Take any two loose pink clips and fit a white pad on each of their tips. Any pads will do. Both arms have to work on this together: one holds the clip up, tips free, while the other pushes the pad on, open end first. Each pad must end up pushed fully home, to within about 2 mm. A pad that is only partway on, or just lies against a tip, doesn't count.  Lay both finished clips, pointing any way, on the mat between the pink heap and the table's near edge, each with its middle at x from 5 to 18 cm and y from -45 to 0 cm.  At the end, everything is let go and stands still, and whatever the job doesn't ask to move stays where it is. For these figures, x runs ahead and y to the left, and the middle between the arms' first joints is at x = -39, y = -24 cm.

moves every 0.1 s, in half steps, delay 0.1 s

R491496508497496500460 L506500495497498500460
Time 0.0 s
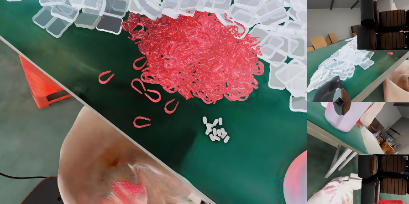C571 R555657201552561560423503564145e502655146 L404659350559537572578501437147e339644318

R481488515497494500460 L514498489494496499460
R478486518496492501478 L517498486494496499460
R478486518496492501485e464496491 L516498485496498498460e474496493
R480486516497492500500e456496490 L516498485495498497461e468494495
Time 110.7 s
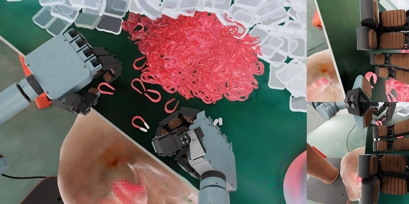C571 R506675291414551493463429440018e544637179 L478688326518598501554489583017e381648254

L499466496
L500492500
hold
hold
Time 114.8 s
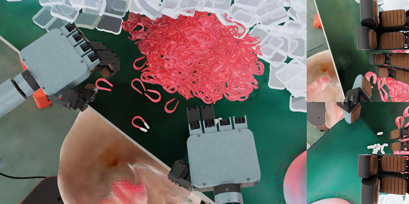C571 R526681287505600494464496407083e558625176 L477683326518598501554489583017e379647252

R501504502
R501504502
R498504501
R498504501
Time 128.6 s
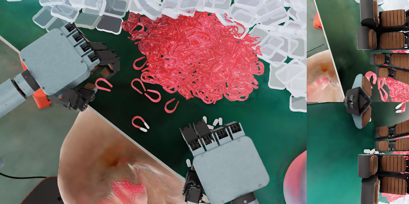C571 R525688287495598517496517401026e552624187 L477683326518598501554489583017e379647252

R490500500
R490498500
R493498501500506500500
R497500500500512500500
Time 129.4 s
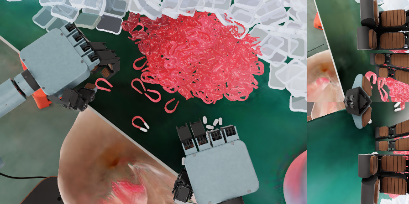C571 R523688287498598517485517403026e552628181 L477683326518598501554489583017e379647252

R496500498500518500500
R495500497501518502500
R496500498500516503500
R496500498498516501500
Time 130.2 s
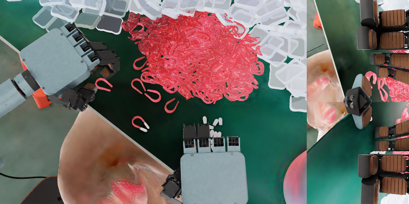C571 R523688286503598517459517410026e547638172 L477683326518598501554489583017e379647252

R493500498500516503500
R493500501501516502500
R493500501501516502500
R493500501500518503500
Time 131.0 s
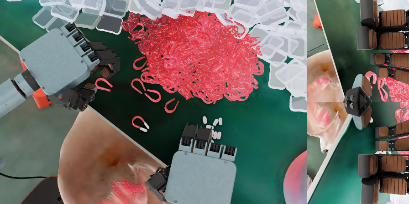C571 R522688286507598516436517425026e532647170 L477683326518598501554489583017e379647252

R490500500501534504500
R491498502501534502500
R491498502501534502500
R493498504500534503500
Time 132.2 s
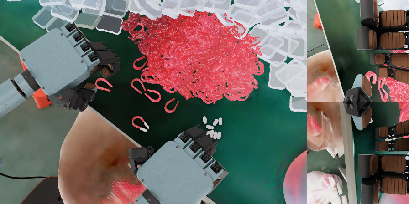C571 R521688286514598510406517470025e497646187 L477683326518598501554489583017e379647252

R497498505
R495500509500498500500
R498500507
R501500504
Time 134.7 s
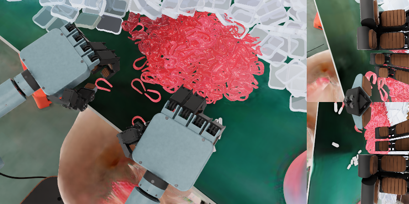C571 R514670303513592537423533445027e514644189 L477683326518598501554489583017e379647252

R463478518504438479500e601470497
R471506493492440481500e603462493
R487532472483446483500e599456489
R509552457475454482500e588452485
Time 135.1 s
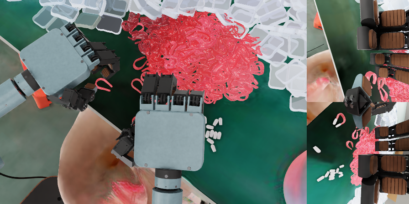C571 R505667305504591542460540417027e534638188 L477683326518598501554489583017e379647252

R529558448472466482500e579452482
R541560443472476484500e566454483
R545552448473482489500e553460483
R540536460480490491500e537470485
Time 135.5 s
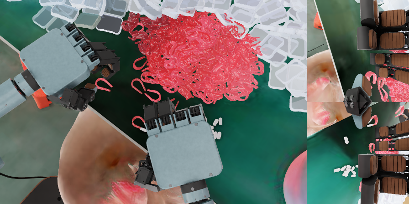C571 R510680294505597523487523404027e550628185 L477683326518598501554489583017e379647252

R527522476488496494500e521482491
R511508491e507494496
hold
hold
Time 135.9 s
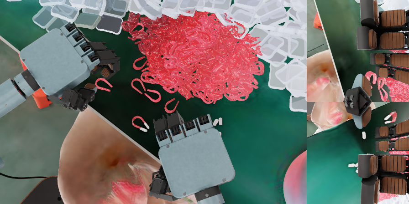C571 R514684290508599515491516402027e554625183 L477683326518598501554489583017e379647252

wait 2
R497498503503502500500e497506497
R492492509507506502500e489516496
R485484517509514505500e478528492
R485480520512520508500e470540488
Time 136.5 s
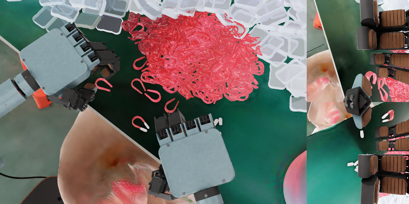C571 R514682291508598518486519403027e552627182 L477683326518598501554489583017e379647252

R491482518512526511500e462546485
R503488516510534512500e454552481
R515500506506538513500e448552478
R526514494499538511500e447548473
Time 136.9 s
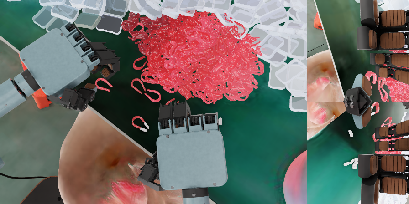C571 R515679295507597525464526410027e544637179 L477683326518598501554489583017e379647252

R533526486493538511500e450542474
R530532480490534510500e455534477
R521530478492524509500e466524481
R513520484495514507500e480514488
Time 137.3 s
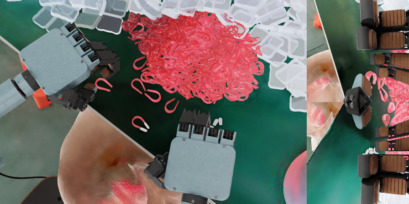C571 R522684292507598518440519422027e535645174 L477683326518598501554489583017e379647252

R505510493e492506496
hold
hold
hold
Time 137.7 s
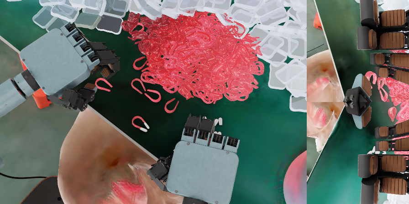C571 R523686290506599516437516424027e533646172 L477683326518598501554489583017e379647252

hold
R498502501
R498504501
hold
R500504500
R500506500
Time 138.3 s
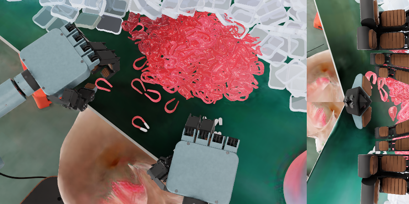C571 R523687290506599516436516425027e532646173 L477683326518598501554489583017e379647252

R499506498
R497504500
R498504501500498497500
hold
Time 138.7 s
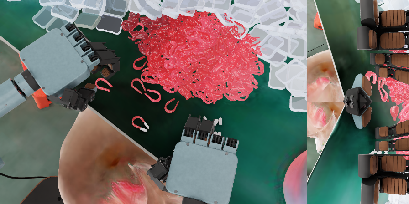C571 R523688290506598516437516424027e532646173 L477683326518598501554489583017e379647252

hold
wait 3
R501502502
hold
hold
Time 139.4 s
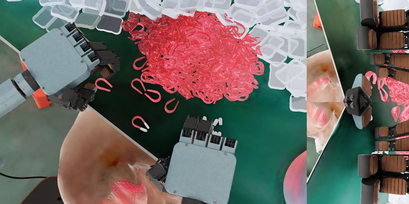C571 R522688290506598516437517424026e532646173 L477683326518598501554489583017e379647252

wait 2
R498500504
R497498505500502500500
R495500504500512503500
R495502504500520503500
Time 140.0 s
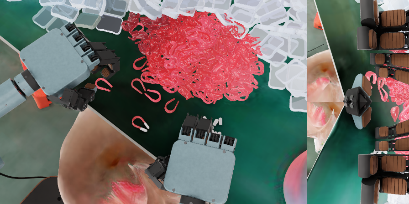C571 R522688291507598516436517425027e530646174 L477683326518598501554489583017e379647252

R490502503501520502500
R491498505501520502500
R493500504498522501500
R493500504501522502500
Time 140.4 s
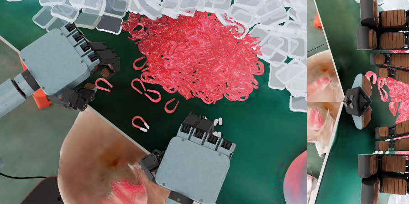C571 R522688292510598515424517437027e520649177 L477683326518598501554489583017e379647252

R493500504501520502500
R494500505500520500500
R494500505501522502500
R494500505500522500500
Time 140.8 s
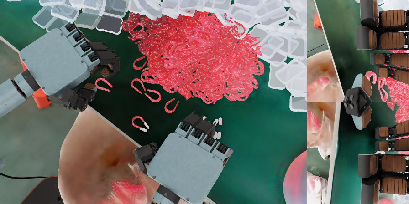C571 R521688292512598513415517450026e510648183 L477683326518598501554489583017e379647252

R494500505500516500500
R495498504500510500500
R497498503500510500500
R498498504501510502500
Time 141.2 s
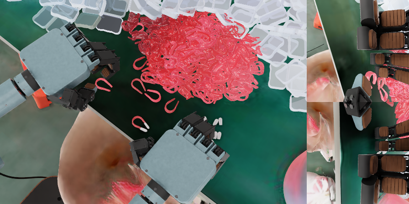C571 R521688292514598512410517460026e502646188 L477683326518598501554489583017e379647252

R496498508500502500500
R495500509
R497500505
hold
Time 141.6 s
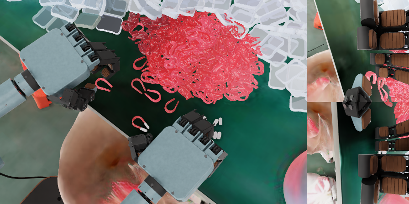C571 R520688294514598511409517462026e499644191 L477683326518598501554489583017e379647252

hold
R500498497
R501496494
R501498494
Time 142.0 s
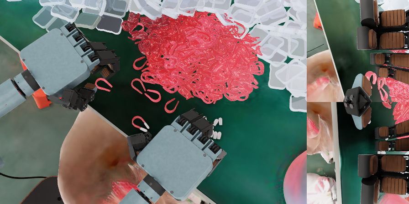C571 R519688294514598512409517462027e499644191 L477683326518598501554489583017e379647252

R502496496
R500490497e517504496
R500484500e520504496
R501480502
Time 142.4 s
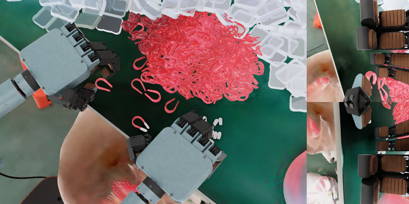C571 R519687293513599511409516462027e501645189 L477683326518598501554489583017e379647252

R500486500
hold
hold
hold
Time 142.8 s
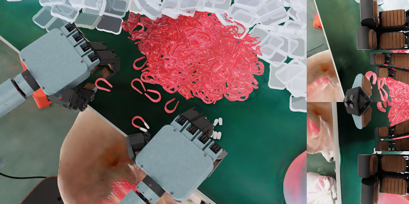C571 R519684293513598512409517462027e503645189 L477683326518598501554489583017e379647252

hold
R499494506503496500500e507500499
R496478524510488497500e521500501
R493456545518476493500e536496507
R484440557522464489500e555494507
R474436557523456487500e568488507
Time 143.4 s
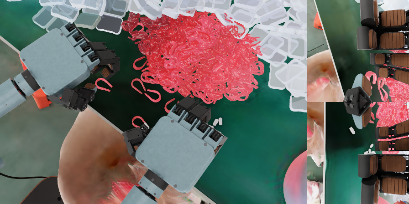C571 R517677300513596523415523452027e508644190 L477683326518598501554489583017e379647252

R464442548519448485500e576482508
R458458534513442484500e585474506
R463482515505444483500e586468505
R471506496495446484500e585462503
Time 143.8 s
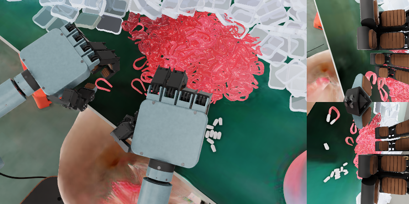C571 R508667309508591540444537426027e525640191 L477683326518598501554489583017e379647252

R487530477486450483500e584458499
R509546464478458482500e577454494
R526554456475468485500e571456492
R537554454474476487500e558458492
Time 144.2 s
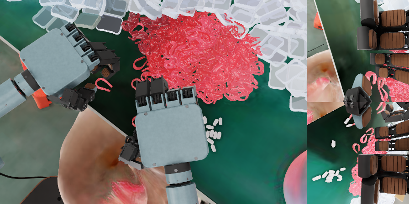C571 R505674304504595531478531408027e541632191 L477683326518598501554489583017e379647252

R540548457476482489500e546464491
R537534467482490491500e534472491
R528520480489496493500e519484495
R512508493e507494496
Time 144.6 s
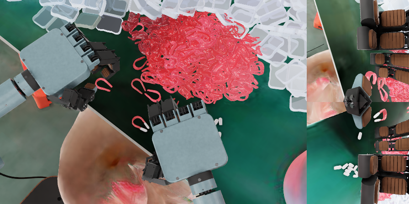C571 R512683296507598516490517402027e550625189 L477683326518598501554489583017e379647252

hold
hold
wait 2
Le503498497
L502496499500500497500e503498497
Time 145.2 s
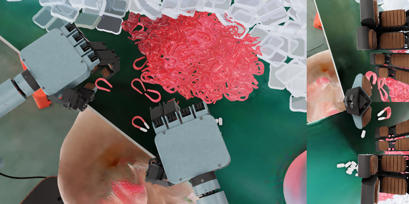C571 R513683295508598515491516402027e551624189 L477682326518598501554489583017e379647252

L506492498499500496500e503498500
L509488498497502497500e506498501
L512482498496504495500e507498502
L513480497498506494500e508498504
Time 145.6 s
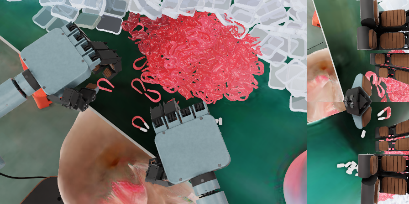C571 R513683295508598515491516402027e551624189 L479681325520598499555489583017e380647252

L516478497498506494500e509498505
L516476495496506495500e511498504
L519474492495508494500e511496504
L521474491495510494500e513496507
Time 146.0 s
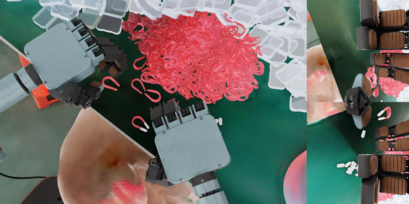C571 R513683295508598515491516402027e551624189 L482676323525597495559489580017e382647253

L521474488493510495500e515496506
L521476488492510496500e515496506
L520476486489510496500e515496506
L520478484489512496500e515496506
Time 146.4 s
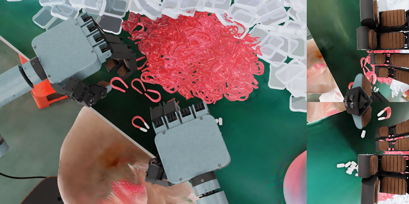C571 R513683295508598515491516402027e551624189 L487670320528595486564492576017e385646254

L519480482489512499500e516494507
L519484482487510500500e516494507
L518488480486510501500e516494507
L516490479484512503500e516494507
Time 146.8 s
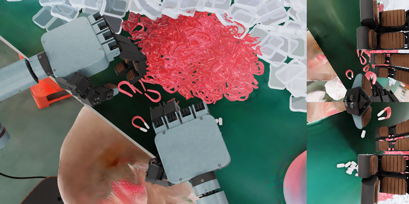C571 R513683295508598515491516402027e551624189 L491666316528592473571499571017e388645256

L515494480483510504500e518492509
L513498481481508505500e518492506
L510500481481508508500e516492507
L509504482479506509500e516492507
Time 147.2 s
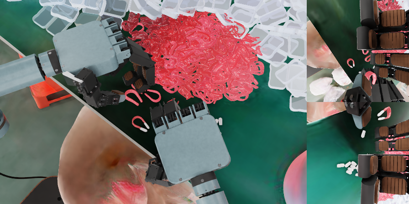C571 R513683295508598515491516402027e551624189 L495665311523588458576511564017e392643257

L507506487479504509500e516492507
L507508487478502511500e516492507
L504510489478502511500e516492507
L502512490476500512500e516492507
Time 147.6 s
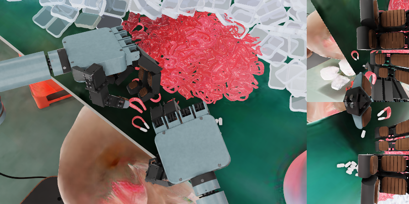C571 R513683295508598515491516402027e551624189 L496666308516580442576528559017e395642259

L502512493477498513500e513492507
L500512497479496512500e512492506
L500514500480494511500e511492504
L499516498480494511500e511492504
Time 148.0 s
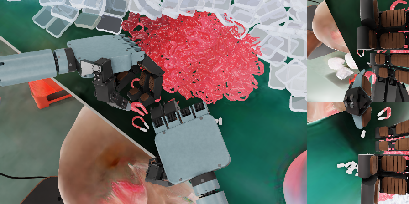C571 R513683295508598515491516402027e551624189 L496668307511569429571544554017e398640260

L497514500482494512500e511492504
L498512501482494512500e509494505
L498512504485492510500e509494505
L497512505486492509500e507494502
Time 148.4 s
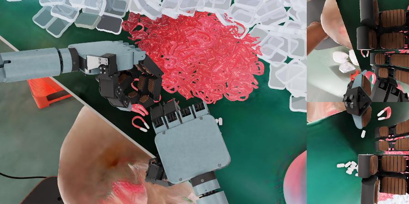C571 R513683295508598515491516402027e551624189 L496671307510559420565557550017e400639261

L497512503486494509500e507494502
L497510503489494506500e507496502
L497508503491494505500e504496502
L497506503494496505500e504498502
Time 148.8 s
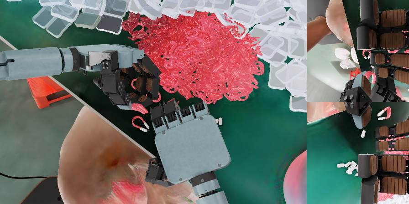C571 R513683295508598515491516402027e551624189 L496673307511553416559565548017e401638262

L498504501e503498500
Le501498502
hold
hold
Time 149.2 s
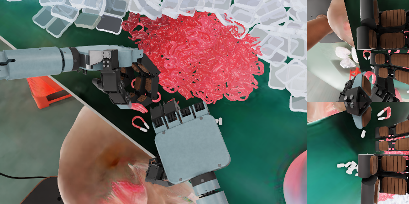C571 R513683295508598515491516402027e551624189 L496673308512551415558566548017e401638262

hold
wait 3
R504502502502500499494
R509504505502498499494
R511506507500498497500
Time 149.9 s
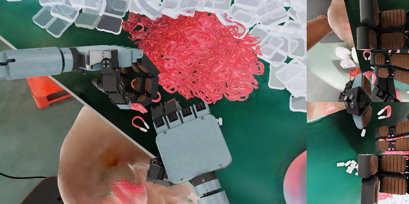C571 R514684296508598516491516402024e551624189 L496673308512551415557566548017e401638262

R508506506502498496500
R507504505
R507504505500498497500
R507504505
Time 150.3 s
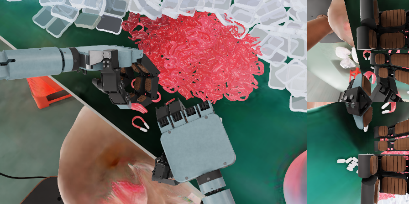C571 R516685297510598516492517402022e550624190 L496673308512551415557567548017e401638262

R505504503500498497500
R504502502
R501502502e495510494
R500504500e494514492
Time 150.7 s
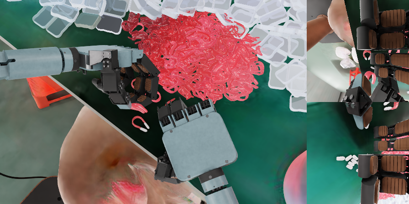C571 R517685297511598517494517402022e549624191 L496673308512551415557567548017e401638262

R500506500
R500506500
R500504500
R500504500
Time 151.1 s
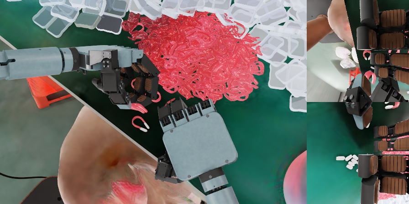C571 R517686297511598517494518402022e548625191 L496673308512551415557567548017e401638262

R500504500
R499504498
R499504498
R500506500
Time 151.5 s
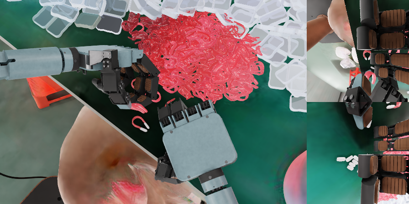C571 R517687297511598517494518402022e548626191 L496673308512551415557567548017e401638262

R498506501
R498504501
R499504498
hold
